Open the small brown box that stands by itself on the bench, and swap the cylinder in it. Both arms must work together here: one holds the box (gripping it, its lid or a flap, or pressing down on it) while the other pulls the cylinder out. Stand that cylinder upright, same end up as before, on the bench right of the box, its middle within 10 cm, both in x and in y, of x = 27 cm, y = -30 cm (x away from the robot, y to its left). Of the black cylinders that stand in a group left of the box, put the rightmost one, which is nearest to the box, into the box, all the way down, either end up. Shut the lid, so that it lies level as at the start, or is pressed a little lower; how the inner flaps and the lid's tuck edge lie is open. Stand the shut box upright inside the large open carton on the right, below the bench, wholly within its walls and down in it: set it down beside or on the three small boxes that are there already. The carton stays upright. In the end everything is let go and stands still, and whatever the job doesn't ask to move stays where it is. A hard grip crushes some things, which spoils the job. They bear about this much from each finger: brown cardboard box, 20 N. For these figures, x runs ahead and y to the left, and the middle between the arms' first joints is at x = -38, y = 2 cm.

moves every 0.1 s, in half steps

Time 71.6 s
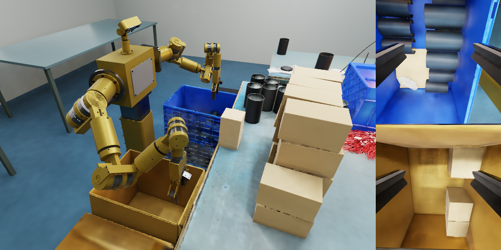C534 R492709415501600500466500406092e444656395 L552705643501600498467498406092e539660687

L504496482496504499500e504498493
R496502499 L517482432484514497500e511492479
R496502499 L528458368469528492500e524484455
L535424315458540486500e531472434
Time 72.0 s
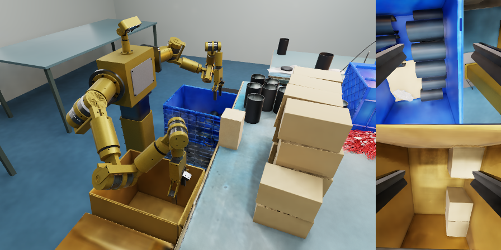C534 R492709415501600500466500406092e444656395 L555699624503598482452486413092e542657681

L535388278451550477500e536458417
L530348257445556469500e537444409
L513314255444558464500e535430404
L496290269446556459500e528418404
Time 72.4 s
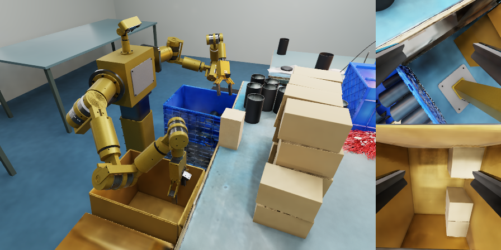C534 R492709415501600500466500406092e444656395 L560671579508585447420474446092e549647665

L477280294452554454500e519412412
L462284325457548454500e510412421
L455312364463538460500e503426436
L458354406472526470500e498444455
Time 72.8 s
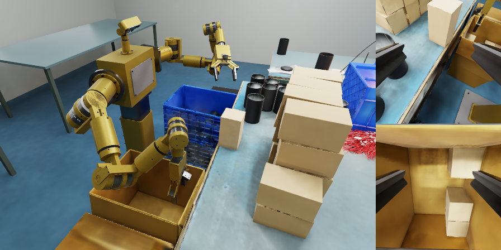C534 R492709415501600500466500406092e444656395 L552625539507559419401494487092e551629647

L473414449483514482500e498466474
L491466482492506491500e498490493
L501494498
hold
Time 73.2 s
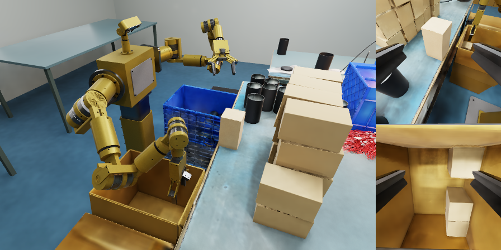C534 R492709415501600500466500406092e444656395 L549617534507554416400500492092e551625644

L504500501
L504500499
L504500499
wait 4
L498502493499502502500e500504500
L494512473497508503500e499516497
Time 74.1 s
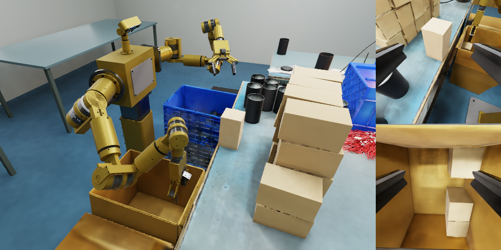C534 R492709415501600500466500406092e444656395 L549617533505552415400500494092e551627644

L494524449490516503500e496536499
L500536432486520504500e492554499
L509546425482518504500e488564498
L522556421479514506500e485572501
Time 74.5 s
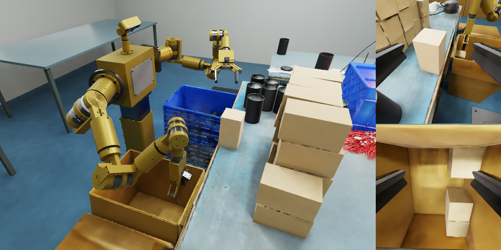C534 R492709415501600500466500406092e444656395 L550622518493541409400500508092e549637644

L538564424477508505500e480572502
L554574434478500501500e479572506
L560576447481496500500e477566507
L559578463485494499500e479556506
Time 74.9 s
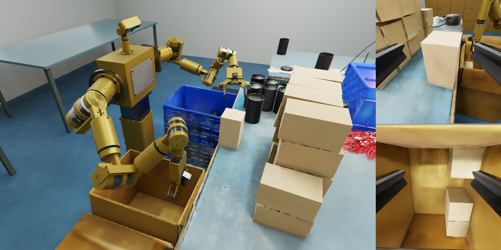C534 R492709415501600500466500406092e444656395 L562635505492525403400503509092e545651645

L548564476490492499500e483542507
L532544487496494501500e488526504
L510520497e496510501
L500506500
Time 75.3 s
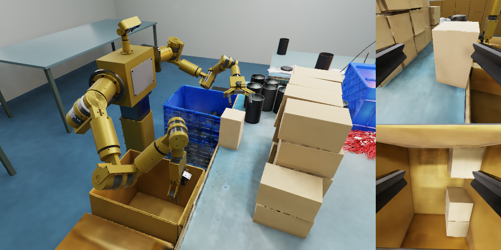C534 R492709415501600500466500406092e444656395 L567643502495522403400503506092e543656646

hold
hold
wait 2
L495496490500500500460
L490494480500500500460
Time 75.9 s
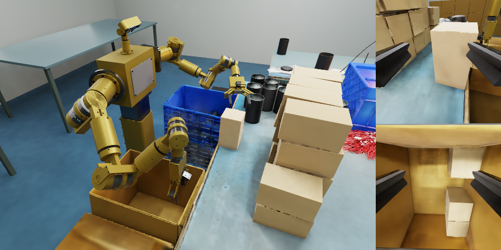C534 R492709415501600500466500406092e444656395 L566643501495522402400503506072e543656645

L486492474500502500460
L486490474500502500479
L485490476
L485490476
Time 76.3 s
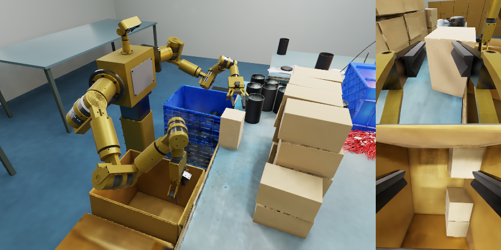C534 R492709415501600500466500406092e444656395 L563641496494522403400503507040e542654641

L487490477
L486490474
L491494484
L496496494
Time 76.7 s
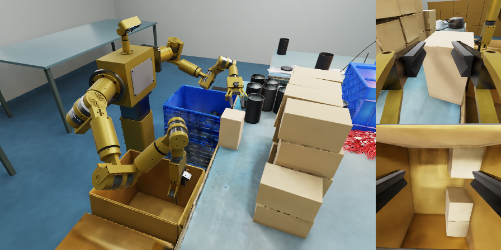C534 R492709415501600500466500406092e444656395 L561639492494522403400503507040e542653638

L499496497
L499496497
L497496497
L497494497
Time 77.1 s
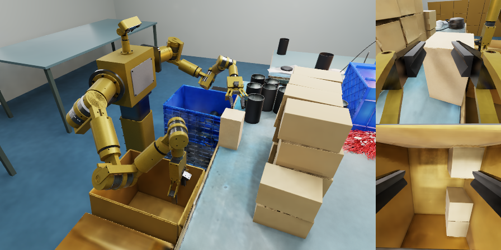C534 R492709415501600500466500406092e444656395 L561638491494522403400503507040e542652637

L499494497
L499494496
L499494496
L499494497
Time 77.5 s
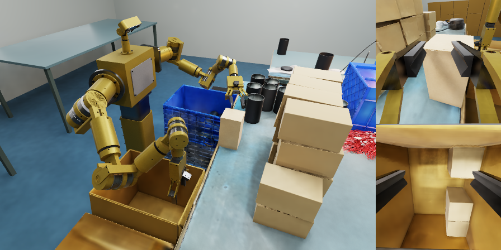C534 R492709415501600500466500406092e444656395 L561637491494521402400503507040e542651637

L499494497
L499494497
L497496497
L499496497
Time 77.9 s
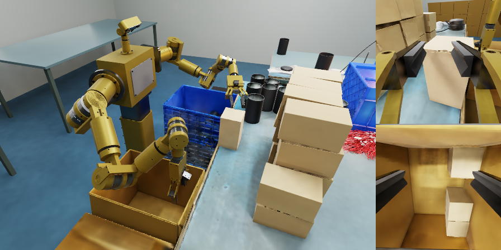C534 R492709415501600500466500406092e444656395 L561636490494521402400503507040e542651636

L499494497
L499494497496500501500
L499494497491500501500
L499498497490500503500
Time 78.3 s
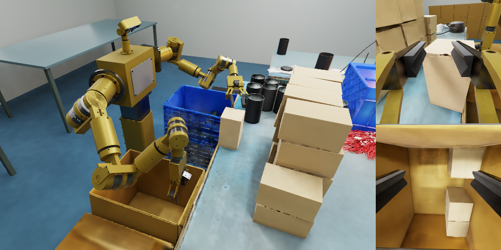C534 R492709415501600500466500406092e444656395 L561635490495518402400503506040e542652636

L497500497490500503500
L500498506
L504496514
L511498518509500499500
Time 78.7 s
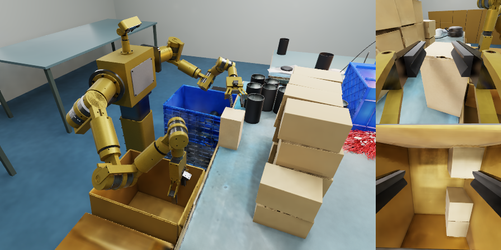C534 R492709415501600500466500406092e444656395 L560635490494515401400502507040e541654637

L512504521516500495500
L508508513515500494500
L504518506512500496500
L503524505511500498500
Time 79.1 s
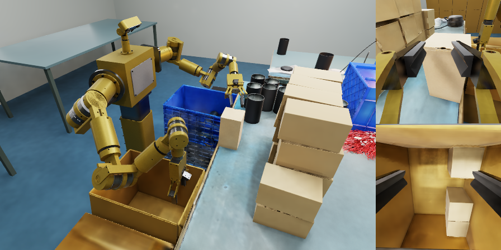C534 R492709415501600500466500406092e444656395 L560638493493526404400504508040e543649637

L503520505511500498500
L499516496507500498500
L498510489504500499500
L494498487
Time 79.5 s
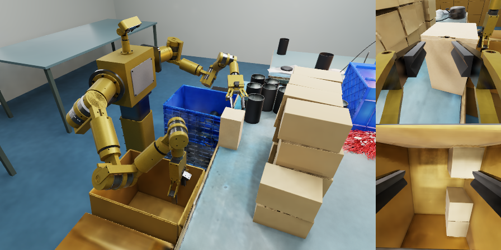C534 R492709415501600500466500406092e444656395 L562642493494531405400505507040e544647637

L493482483
L493480483
L492482485
L494484487
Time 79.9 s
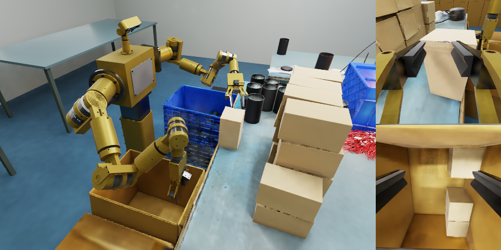C534 R492709415501600500466500406092e444656395 L560638490494531405400505507040e544644633

L495484490
L496482492
L496480492
L495478490
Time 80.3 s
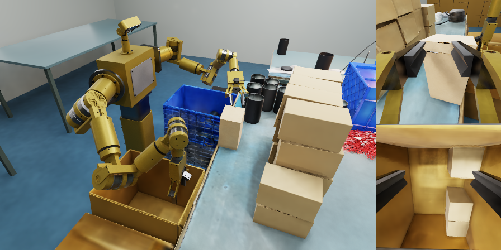C534 R492709415501600500466500406092e444656395 L560634488495531405400505507040e544641631

L494474487
L494482492
L495482490
L494480485
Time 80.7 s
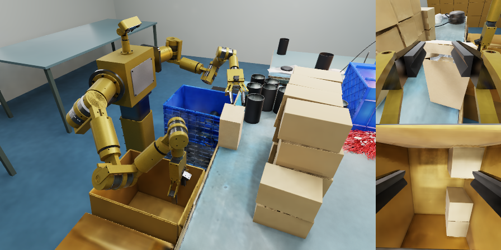C534 R492709415501600500466500406092e444656395 L559631486495531405400505507040e544638629

L494482487
L492482487
L491482482
L491486484
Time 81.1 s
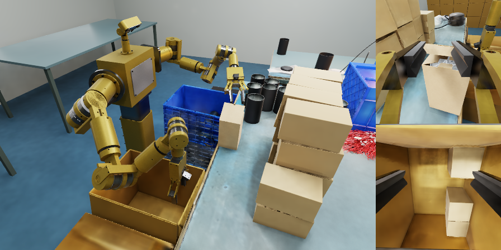C534 R492709415501600500466500406092e444656395 L558627483495531405400505507040e543635626

L499490504
L506490519
L513488525
L513490523
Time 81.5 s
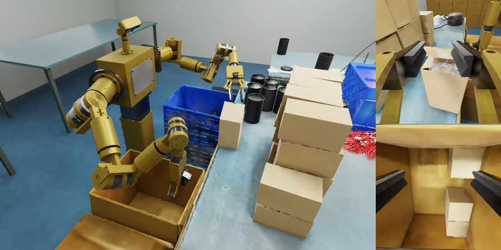C534 R492709415501600500466500406092e444656395 L558626485494532405400505508040e544634627

L512498521
L511506518503500499500
L509508518
L508506515503500499500
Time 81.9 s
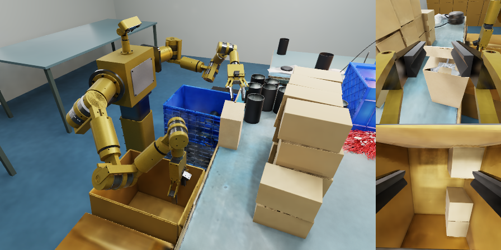C534 R492709415501600500466500406092e444656395 L559626489494533406400505508040e545634630

L508504515
L508504513503500499500
L507506511
L504506506
